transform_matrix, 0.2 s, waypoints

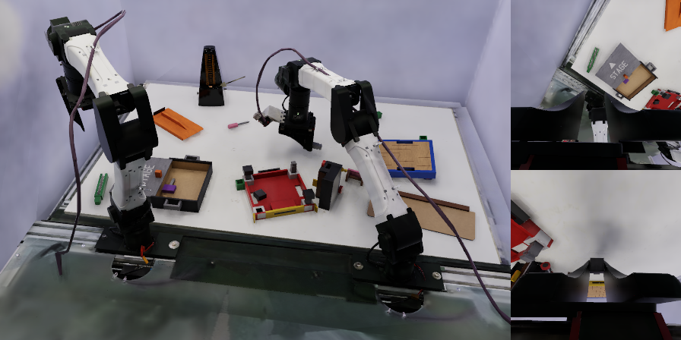R 418 -76 46, 3 1 -100, 100 -1 3, 25. L 160 448 245, 33 24 -91, 60 -80 0, 40. Camera -714 -79 863, 77 11 -63, 14 -99 0
right matrix: 0.010 0.999 0.032 0.418 1.000 -0.011 0.009 -0.076 0.009 0.032 -0.999 0.046; gripper: 0.025
left matrix: 0.730 0.596 0.334 0.160 0.544 -0.803 0.245 0.448 0.414 0.003 -0.910 0.245; gripper: 0.040

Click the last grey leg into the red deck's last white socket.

right matrix: 0.078 0.975 0.210 0.408 0.997 -0.074 -0.024 -0.072 -0.008 0.211 -0.977 0.073; gripper: 0.010
left matrix: 0.730 0.596 0.335 0.161 0.543 -0.803 0.246 0.448 0.416 0.002 -0.910 0.245
